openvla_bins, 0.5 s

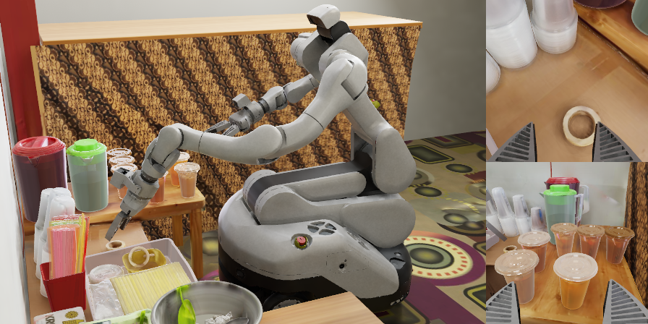R -124 -95 2216, -80 51 -32, -51 -30 80, 102. L -404 219 1789, -50 73 45, 33 -32 89, 69. Base. Camera 908, 0 -94 -34

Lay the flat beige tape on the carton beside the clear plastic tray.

128 128 128 128 128 128 221 156 93 104 128 127 128 213 128 128 128
